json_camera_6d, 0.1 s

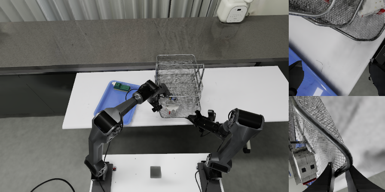R 285 133 1009, -55 -23 80, 32 83 46, 14. L 49 36 941, 8 33 94, 43 84 -33, 85. Camera 956, -2 -56 -83
{"right": {"position": [0.285, 0.133, 1.009], "rotation": [0.768, -0.512, 0.383, 0.321, 0.827, 0.462], "gripper": 0.014}, "left": {"position": [0.049, 0.036, 0.941], "rotation": [0.897, -0.435, 0.076, 0.434, 0.838, -0.331], "gripper": 0.085}}

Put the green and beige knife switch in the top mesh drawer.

{"right": {"position": [0.290, 0.102, 1.025], "rotation": [0.784, -0.512, 0.353, 0.326, 0.822, 0.467], "gripper": 0.000}, "left": {"position": [0.017, 0.022, 0.960], "rotation": [0.941, -0.326, 0.093, 0.339, 0.886, -0.317], "gripper": 0.084}}
